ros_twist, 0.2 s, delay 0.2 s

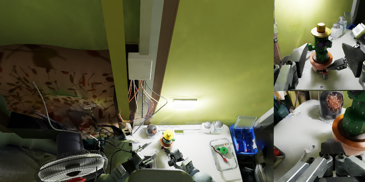R 354 -95 52, 67 49 -55, 59 -80 0, 0. L 324 -30 183, 65 -74 -19, -75 -66 0, 55. Camera 15 54 1300, 49 1 -87, 2 -100 0

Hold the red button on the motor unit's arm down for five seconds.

right_twist: {linear: {x: 0.006, y: 0.001, z: -0.008}, angular: {x: 0.00, y: 0.00, z: 0.00}}
right_gripper: {position: 0.000}
left_twist: {linear: {x: -0.012, y: 0.011, z: 0.001}, angular: {x: 0.00, y: 0.00, z: 0.00}}
left_gripper: {position: 0.056}
